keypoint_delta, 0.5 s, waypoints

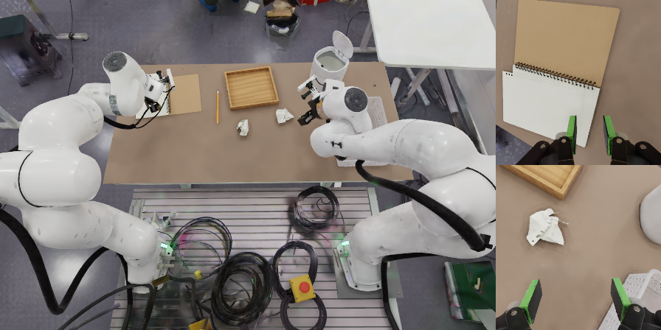R 229 976 685, -19 86 48, 78 -16 60, 82. L -370 981 738, 4 96 29, 37 25 -89, 32. Camera 1086, -1 90 43, 100 1 0

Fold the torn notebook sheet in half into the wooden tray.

L456497529471503479496503495
